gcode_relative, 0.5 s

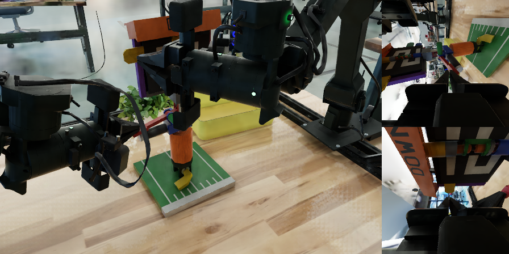R 7 48 301, 83 56 0, -1 1 -100, 0. L 34 72 172, 40 -88 -25, -3 26 -96, 0. Camera -391 168 452, 75 -37 -55, -45 -89 0

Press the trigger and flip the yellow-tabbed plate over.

T1 G91 G1 X0.3 Y-0.2 Z0.0 A-0.1 B-0.1 C-0.1 S0.0
T2 G91 G1 X-0.7 Y2.3 Z14.4 A-0.7 B-0.8 C0.0 S0.0
